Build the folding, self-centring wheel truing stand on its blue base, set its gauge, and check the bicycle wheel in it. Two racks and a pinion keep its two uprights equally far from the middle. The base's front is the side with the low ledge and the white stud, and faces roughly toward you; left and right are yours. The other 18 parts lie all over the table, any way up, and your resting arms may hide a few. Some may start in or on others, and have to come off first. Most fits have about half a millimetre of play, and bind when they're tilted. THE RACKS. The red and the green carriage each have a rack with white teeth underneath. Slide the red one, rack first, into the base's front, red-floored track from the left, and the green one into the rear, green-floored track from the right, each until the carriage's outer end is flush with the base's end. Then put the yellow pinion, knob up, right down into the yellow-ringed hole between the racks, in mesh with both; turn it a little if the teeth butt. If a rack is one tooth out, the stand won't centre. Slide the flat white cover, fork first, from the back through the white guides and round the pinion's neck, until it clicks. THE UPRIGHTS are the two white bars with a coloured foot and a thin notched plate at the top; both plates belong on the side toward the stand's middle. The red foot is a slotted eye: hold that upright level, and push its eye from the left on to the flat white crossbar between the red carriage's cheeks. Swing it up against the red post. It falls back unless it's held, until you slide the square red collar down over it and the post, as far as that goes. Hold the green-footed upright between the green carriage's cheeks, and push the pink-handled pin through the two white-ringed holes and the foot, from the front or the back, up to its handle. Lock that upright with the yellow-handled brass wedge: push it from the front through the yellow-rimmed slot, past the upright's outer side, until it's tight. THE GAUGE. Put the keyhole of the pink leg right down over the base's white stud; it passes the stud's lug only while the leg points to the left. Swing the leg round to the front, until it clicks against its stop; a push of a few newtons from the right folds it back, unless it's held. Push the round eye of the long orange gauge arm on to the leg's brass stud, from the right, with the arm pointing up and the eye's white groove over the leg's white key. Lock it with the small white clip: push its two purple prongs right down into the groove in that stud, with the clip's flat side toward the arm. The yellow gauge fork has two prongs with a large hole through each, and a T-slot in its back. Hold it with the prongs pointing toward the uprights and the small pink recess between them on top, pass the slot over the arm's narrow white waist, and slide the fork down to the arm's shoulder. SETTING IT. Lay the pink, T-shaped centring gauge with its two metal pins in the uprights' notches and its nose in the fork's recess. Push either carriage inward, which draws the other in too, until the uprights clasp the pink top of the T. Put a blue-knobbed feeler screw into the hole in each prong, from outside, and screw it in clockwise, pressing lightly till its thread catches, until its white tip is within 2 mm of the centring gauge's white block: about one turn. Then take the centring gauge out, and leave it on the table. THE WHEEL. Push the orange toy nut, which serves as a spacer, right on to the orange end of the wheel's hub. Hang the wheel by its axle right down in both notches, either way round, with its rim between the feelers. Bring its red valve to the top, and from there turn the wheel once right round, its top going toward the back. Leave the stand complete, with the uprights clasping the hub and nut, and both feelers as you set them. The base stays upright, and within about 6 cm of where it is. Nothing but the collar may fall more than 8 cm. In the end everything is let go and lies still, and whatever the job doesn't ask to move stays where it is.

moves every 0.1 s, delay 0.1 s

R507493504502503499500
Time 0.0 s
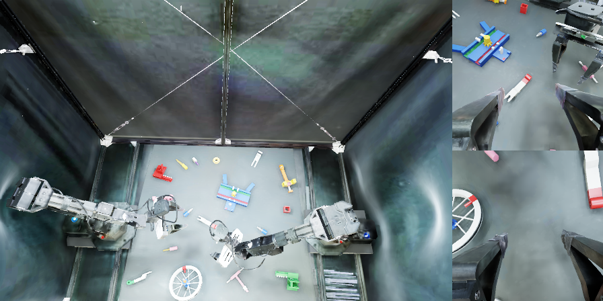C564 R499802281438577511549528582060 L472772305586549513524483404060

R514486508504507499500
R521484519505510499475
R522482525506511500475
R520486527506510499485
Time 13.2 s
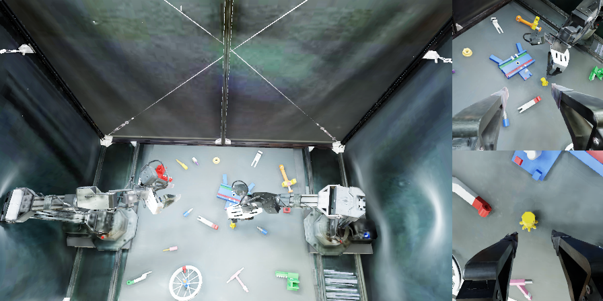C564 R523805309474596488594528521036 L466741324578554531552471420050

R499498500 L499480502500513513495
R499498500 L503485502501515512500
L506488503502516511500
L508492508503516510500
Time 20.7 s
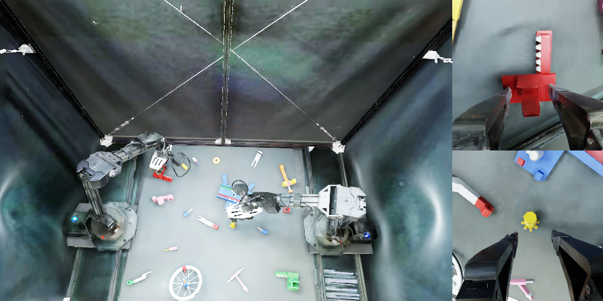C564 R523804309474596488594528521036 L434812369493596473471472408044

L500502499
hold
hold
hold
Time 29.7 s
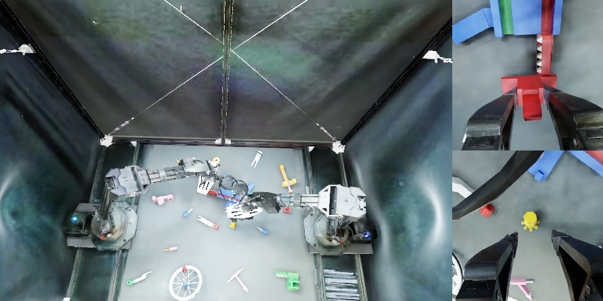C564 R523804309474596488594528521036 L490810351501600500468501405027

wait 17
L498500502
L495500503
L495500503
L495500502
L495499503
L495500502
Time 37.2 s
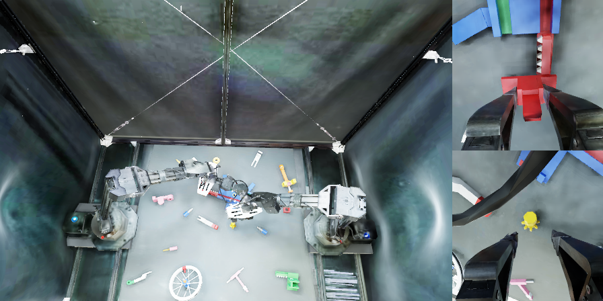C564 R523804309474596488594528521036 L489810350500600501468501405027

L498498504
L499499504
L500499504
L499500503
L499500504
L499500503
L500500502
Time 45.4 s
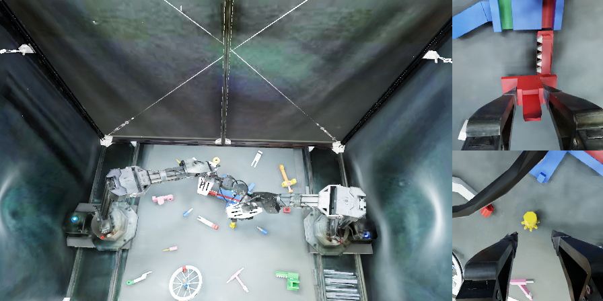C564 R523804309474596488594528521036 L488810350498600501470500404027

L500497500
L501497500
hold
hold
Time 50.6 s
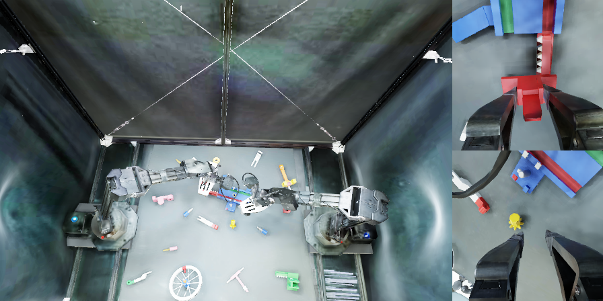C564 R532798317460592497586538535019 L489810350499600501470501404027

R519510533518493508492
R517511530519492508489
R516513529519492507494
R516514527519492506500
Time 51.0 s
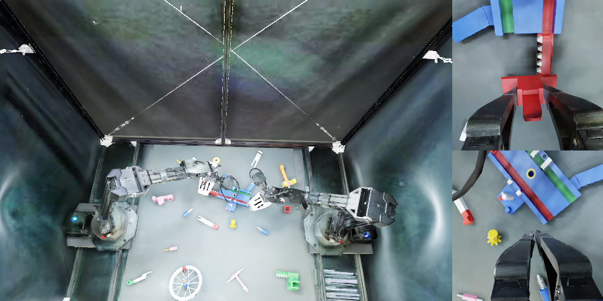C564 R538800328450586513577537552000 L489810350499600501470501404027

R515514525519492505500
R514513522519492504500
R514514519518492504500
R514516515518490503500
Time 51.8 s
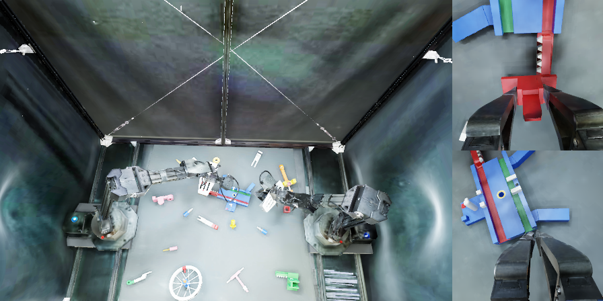C564 R545807341433565536556512582000 L489810350499600501470501404027

R509513494515486505500
R507512488511487505500
R507511487509489505500
R505510484506490505500
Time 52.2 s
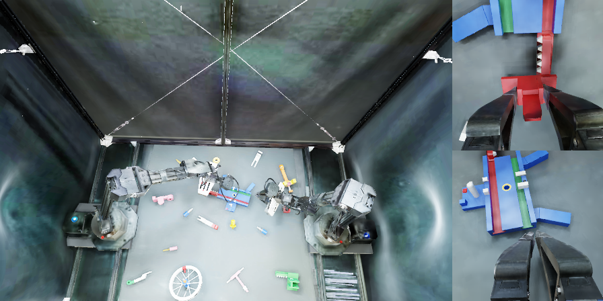C564 R546810338423554535541500591000 L489810350499600501470501404027

R505511483504491505500
R504511483501492504500
R504512483499493503500
R504509488499496502500
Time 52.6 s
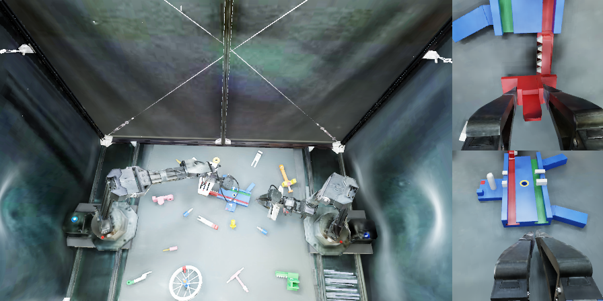C564 R545812333416547528531499595000 L489810350499600501470501404027

R503509494
R500508497
R498508498
R495507500
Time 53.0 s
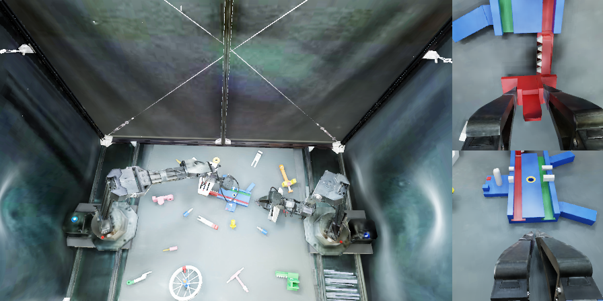C564 R545814333416546528531500595000 L489810350499600501470501404027

R494507500
R494507500
R495506499
R498505499
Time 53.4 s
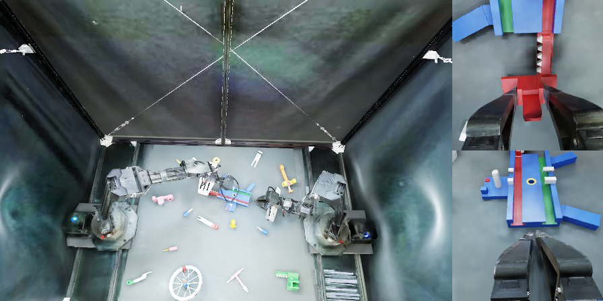C564 R542815333416546527530499595000 L489810350499600501470501404027

R500505498
R500504498
R501503498
R502503497
R501503498
R502504497
R501502498
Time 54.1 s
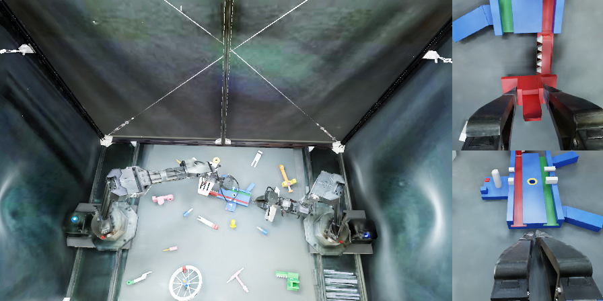C564 R542816333416547527530499595000 L489810350499600501470501404027

hold
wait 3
R498500501 L502499500
R495499501 L503499499
R492499502 L505499497
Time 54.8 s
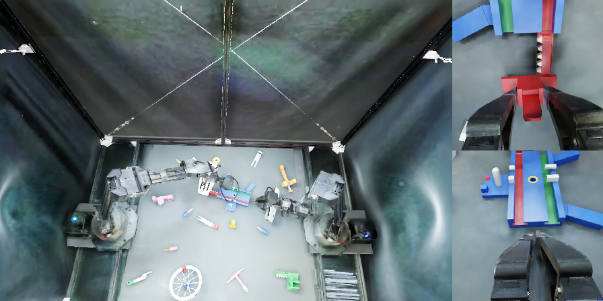C564 R542816333416547527531500595000 L489810350499600501470501404027

R490497503 L506499498501501500490
R493498502 L506499498
R494497502 L505499498
R496498502 L504499498
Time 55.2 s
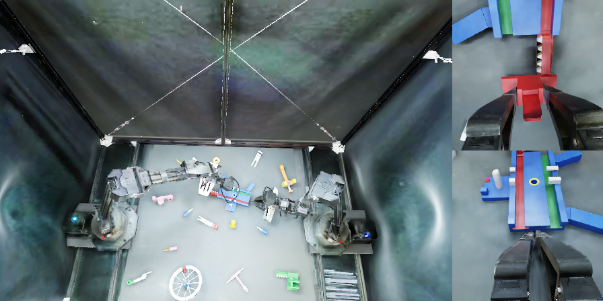C564 R540816333416548527530500595000 L490810350499600502470501405027

R497498501 L504500499
R497498501 L504500499
R497497502 L504500499
R497497501 L502500498
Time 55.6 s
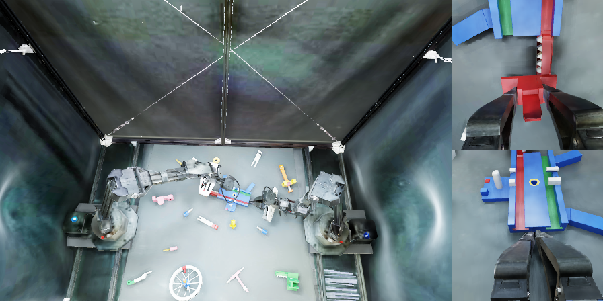C564 R540816333416548527530500595000 L490810350499600502470501405027

R498498501 L503499499
R499498501
hold
hold
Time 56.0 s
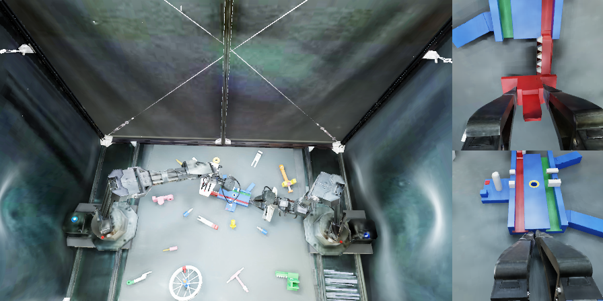C564 R540816334416548527530500595000 L491809349499600502470502405027

hold
L501500499
L504499499
L511500496
L516500494
L520499494
L521500493
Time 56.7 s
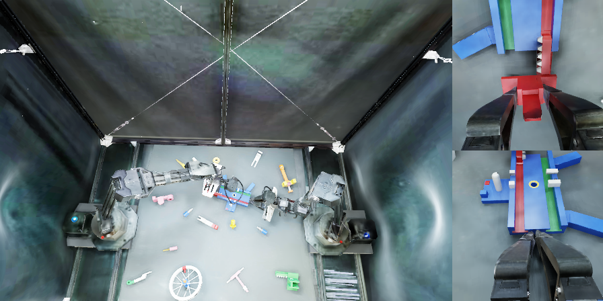C564 R540816334416547527530500595000 L496809348499600502470502405027

L521500493
L521499494
L519499494
L517499495
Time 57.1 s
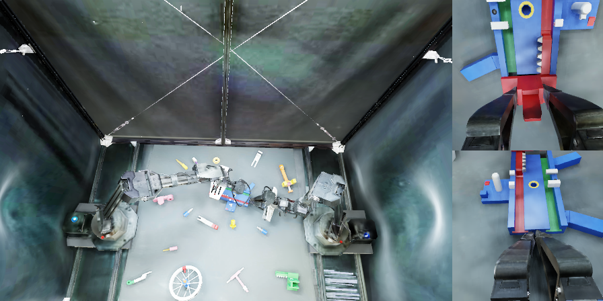C564 R540815334416547527530500595000 L503810345499600502470501405027

L513499496
L511500497
L510499497
L509499497
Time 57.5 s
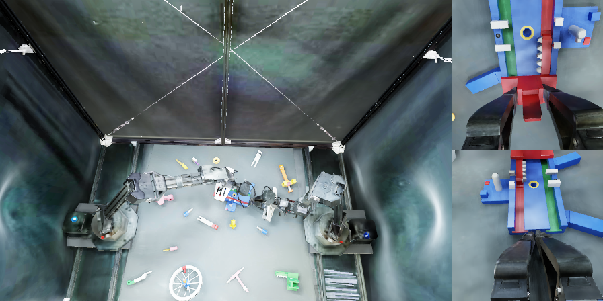C564 R540815334416547527530500595000 L507810344499600502470501405027

L509499498
L508499498
L505500498
L504499499
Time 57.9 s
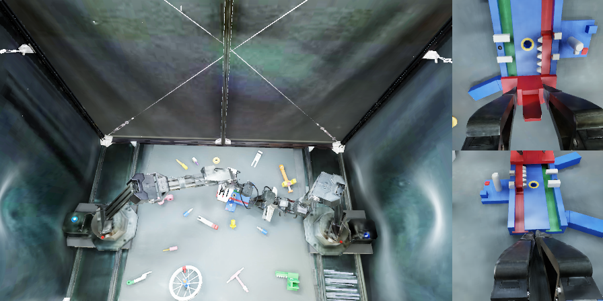C564 R540815334416547527530500595000 L510810343499600502469501405027

L504500499
L503500499
hold
hold
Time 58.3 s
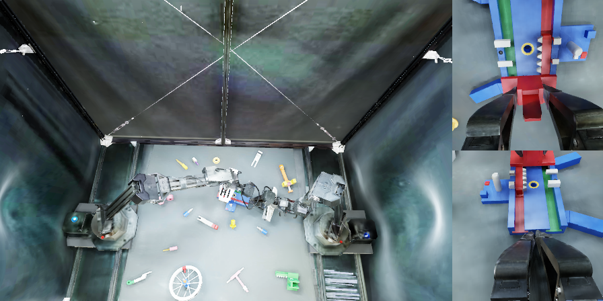C564 R540815334416547527530500595000 L511810343499600502469501405027

hold
R506500499 L500500500500500500521
R511500496 L500500500500500500521
R516501495 L500494500500500500518
R520503495499499498500 L500487502
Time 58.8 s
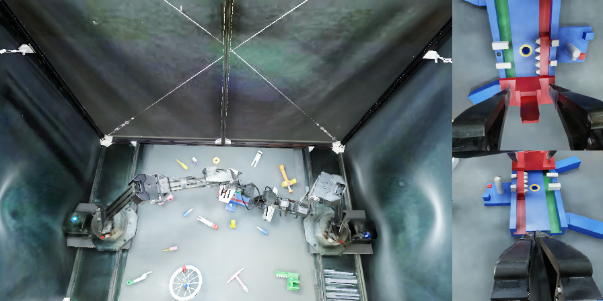C564 R540814333415545527530500595000 L511810342499600502469501405047

R518505497 L500473503
R513506499 L500463503
R507503499500500498500 L502459504501500496500
R504501499501500499500 L505459505502500493500
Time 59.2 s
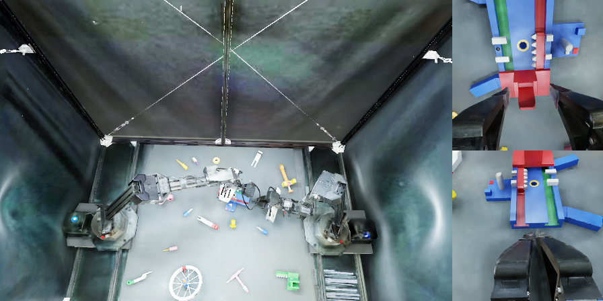C564 R543813333414544526529501596000 L511803342497600501469500405047

R500498499501499500500 L506454507503499491500
R498495500501499500500 L507450508503499489500
R498495500 L505456508503500491500
R495495499501499500500 L502454509503500490500
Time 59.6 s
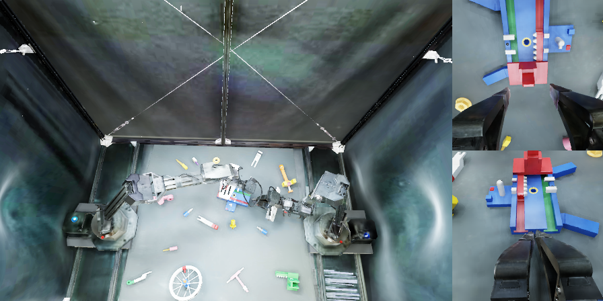C564 R542811333413542527529499596000 L513792342505600503469505405047

R489492499501498502500 L500452509503500490500
R487490499500498503500 L499446510504499489500
R477482494500496504500 L496440511505499487500
R469475489499495504500 L492432513505499486500
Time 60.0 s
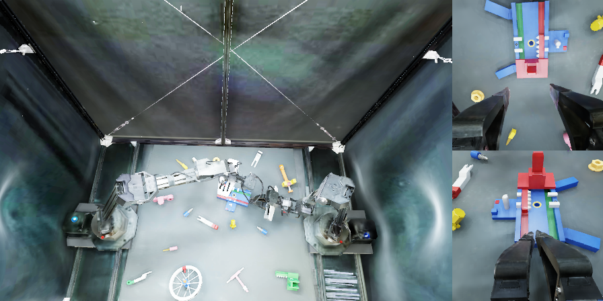C564 R537806333411537525527500596000 L514778343516599506470511405047

R461471479498493503514 L485429514506499485500
R460471473496492502508 L479431515506499486500
R466476471495492499518 L477441513505499488500
R472480471495493498512 L477450512505499490500
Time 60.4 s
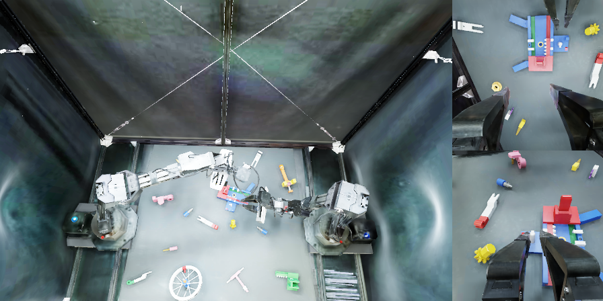C564 R523794324407534515518505598012 L510755345532594512472521406047

R476484473495494497509 L476457512504498492500
R479485470495494496517 L473461511505499493500
R481486469494495495516 L469463512505499493500
R483487467494495495509 L467465511505499493500
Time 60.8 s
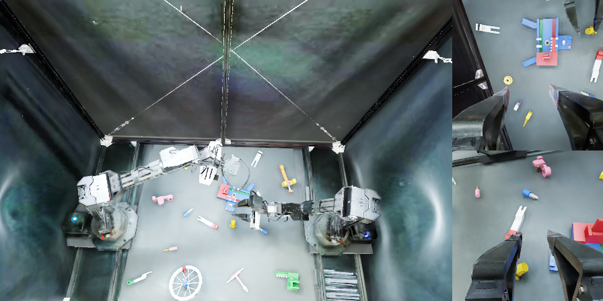C564 R516788313408538505511512599034 L503741346540590516474528407047

R486489465495495494514 L463474512504498495500
R488489463495495493513 L459482512504498497500
R489489463494495492508 L457489512504498498500
R493490462495495491509 L460504512502498502500
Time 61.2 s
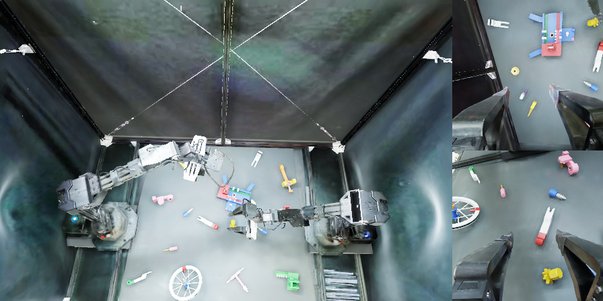C564 R512783300410544496505519598048 L491733348545587520476533409047

R496491462495495491508 L463519512501498505500
R499492461496495491505 L466529511500498507500
R502494462496496490500 L471535510498498509500
R505495461497496489500 L475539509497499510500
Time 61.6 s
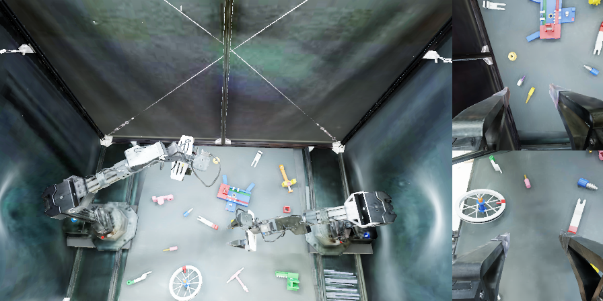C564 R512781286416553488503526596055 L480740350539590520475531408047

R506495461497496489500 L477542508496499511500
R510496462498496489500 L480543508496499511500
R513497464498497488500 L481545506495498511500
R515498464498497487500 L482547506494499512500
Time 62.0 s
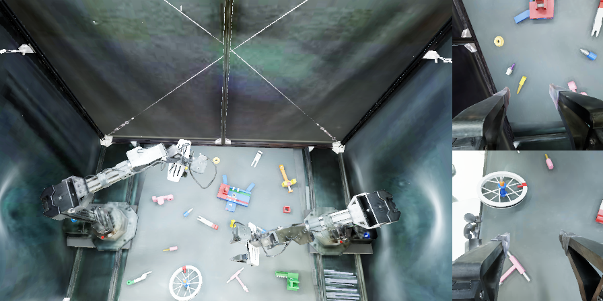C564 R516779272424563482502530595055 L474753351528595516472524407047

R518499465498497486500 L483549505493499513500
R521501466500497486500 L483550504493499513500
R523501466500498486500 L483549502493499513500
R525502469502498486500 L483548501493499513500
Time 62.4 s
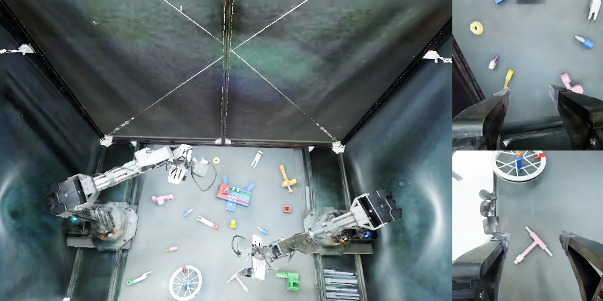C564 R523780259436574478505532595055 L470767351515598509470514406047

R527502471503498486500 L483548500492499513500
R528503474504498486500 L482548499492499513500
R531504476505498486500 L486534500495499509500
R533506478506498486500 L490519502497499505500
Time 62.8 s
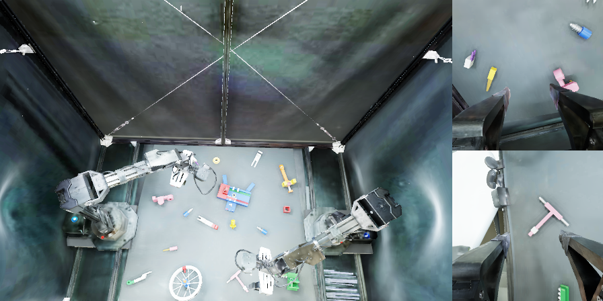C564 R534781249450584479508529595055 L466780350503600502469503405047

R532508481507499486500 L493510503498499503500
R532509484509499486500 L493507503
R535511487510499485500 L494507503
R531511490510499487500 L494506503
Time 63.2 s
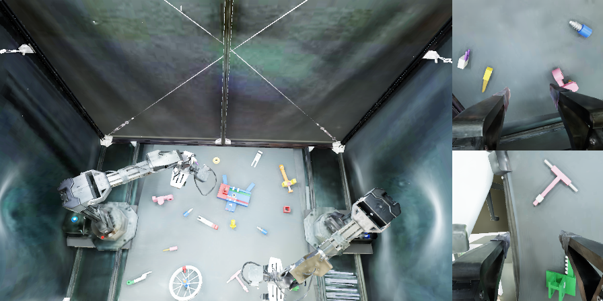C564 R546783242464592485512521597055 L466781350502600502469502405047

R532512492511499487500 L495505503
R535514494513500486500 L497503501
R529512496511500489500 L498502500
R530514499513500489500
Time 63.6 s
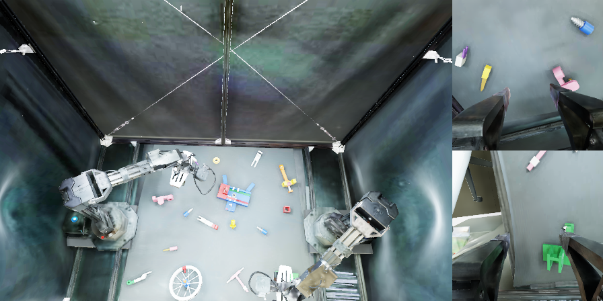C564 R558787239478598495514508599055 L465783350501600501470501405047

R532516502515500488500
R524513502512499490500
R522513504513499491500
R521515507513500492500
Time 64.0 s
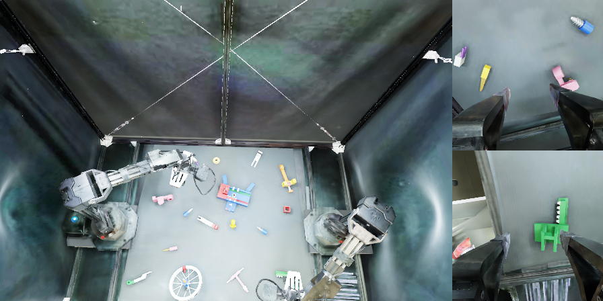C564 R567791239490599508514494599055 L465783350500600501470501405047

R522515507514500492500
R513510505510500495500
R509510506509500496500
R506510507508500496500
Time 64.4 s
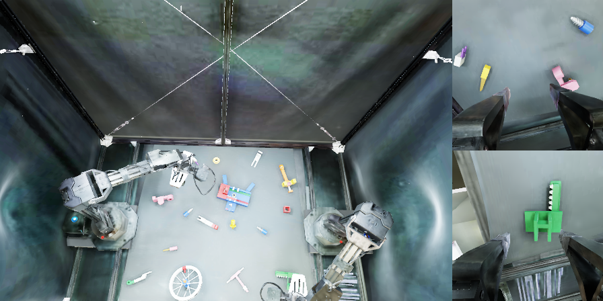C564 R573794240496598518513483598055 L465783350500600501470501405047

R507511508508499496500
R506509507507500496500
R506508507507500497500
R505508507507500497500
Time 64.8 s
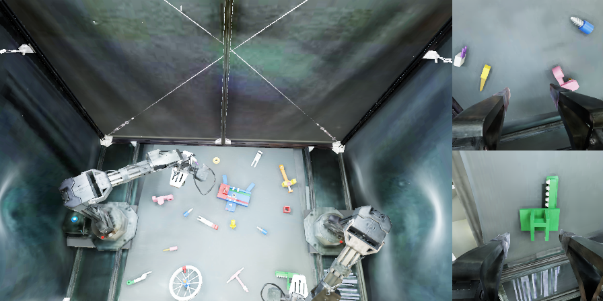C564 R575797242499597523512477597055 L465783350500600501470501405047

R506508507507500497500
R506509508507500496500
R504506506506499497500
R503505506505500498500
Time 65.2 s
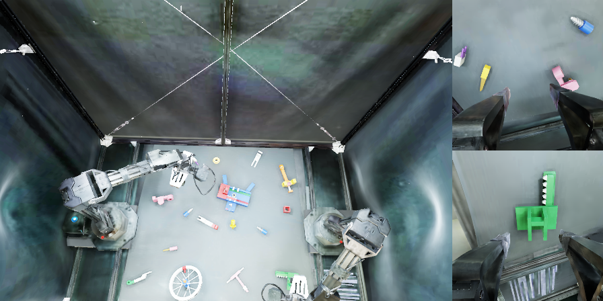C564 R577799243502596528512472595055 L465783350500600501470501405047

R502503504503500499500
R501502504503500499500
R500502504503500499500
R501502504503500499500
R500502503
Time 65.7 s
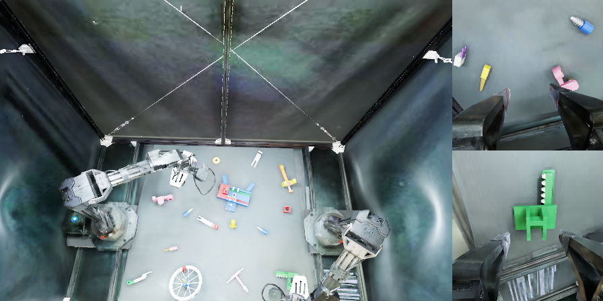C564 R578800243503596529511471595055 L465783350500600501470501405047

R499500502
R499500501
hold
hold
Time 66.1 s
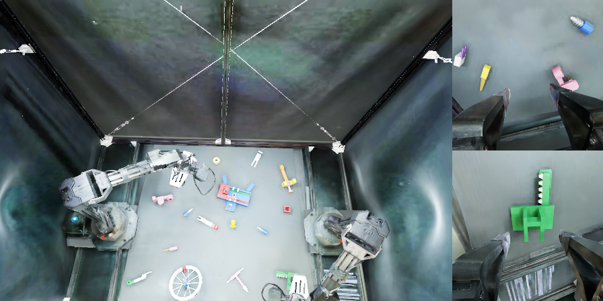C564 R578800244503595531511469594055 L465783350500600501470501405047

hold
R501508503
R503514504499500500500
R504518508
R505514508500499499500
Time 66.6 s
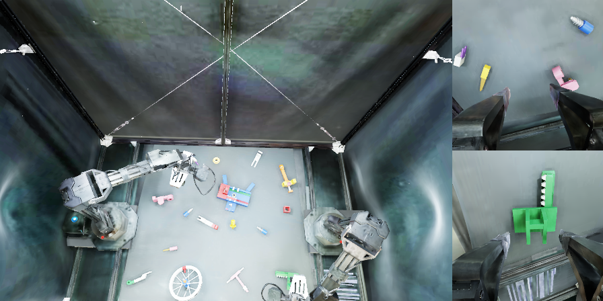C564 R578803244502596529511471595055 L465783350500600501470501405047

R504513509
R503512508
R503512508
R502511508
